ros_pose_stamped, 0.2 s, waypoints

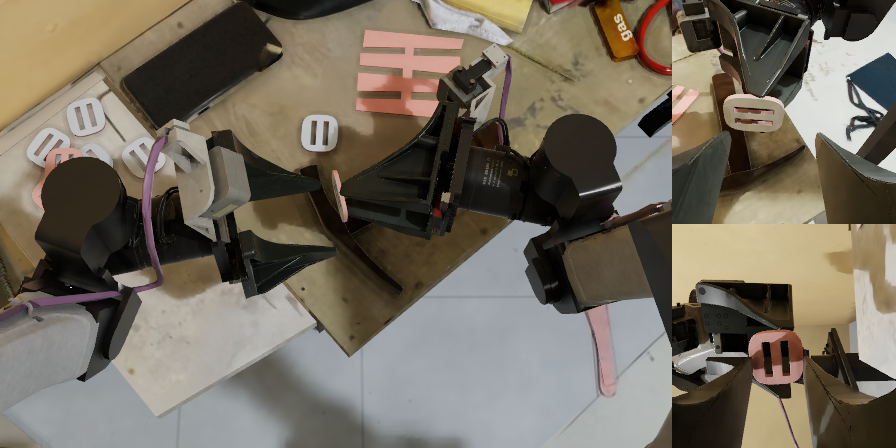R 275 -5 149, 22 97 -2, -3 -1 -100, 37. L 251 32 151, 22 -98 -2, -97 -22 6, 62. Camera -16 13 882, 34 0 -94, 0 -100 0
right_pose: {position: {x: 0.2745, y: -0.0052, z: 0.1487}, orientation: {x: -0.707, y: 0.090, z: -0.070, w: 0.698}}
right_gripper: {position: 0.0372}
left_pose: {position: {x: 0.2512, y: 0.0315, z: 0.1514}, orientation: {x: 0.569, y: -0.432, z: 0.533, w: 0.453}}
left_gripper: {position: 0.0624}

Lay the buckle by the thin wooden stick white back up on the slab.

right_pose: {position: {x: 0.2748, y: -0.0052, z: 0.1487}, orientation: {x: -0.707, y: 0.090, z: -0.070, w: 0.698}}
right_gripper: {position: 0.0262}
left_pose: {position: {x: 0.2675, y: 0.0162, z: 0.1593}, orientation: {x: 0.572, y: -0.423, z: 0.553, w: 0.434}}
left_gripper: {position: 0.0625}
